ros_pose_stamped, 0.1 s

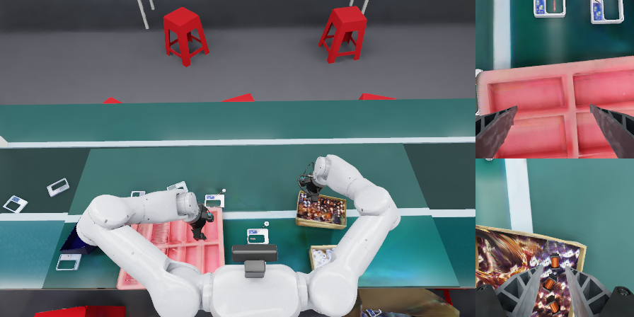R 476 -272 86, 2 18 -98, 100 -9 0, 24. L 309 189 112, 0 -25 -97, -100 1 0, 82. Camera -143 29 1316, 56 1 -83, 0 -100 -2
right_pose: {position: {x: 0.4761, y: -0.2720, z: 0.0858}, orientation: {x: -0.736, y: -0.670, z: -0.069, w: 0.060}}
right_gripper: {position: 0.0236}
left_pose: {position: {x: 0.3086, y: 0.1895, z: 0.1118}, orientation: {x: 0.697, y: -0.705, z: 0.091, w: 0.090}}
left_gripper: {position: 0.0816}

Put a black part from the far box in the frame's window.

right_pose: {position: {x: 0.4760, y: -0.2709, z: 0.0818}, orientation: {x: -0.736, y: -0.671, z: -0.070, w: 0.060}}
right_gripper: {position: 0.0227}
left_pose: {position: {x: 0.3085, y: 0.1895, z: 0.1118}, orientation: {x: 0.698, y: -0.705, z: 0.091, w: 0.090}}
left_gripper: {position: 0.0823}
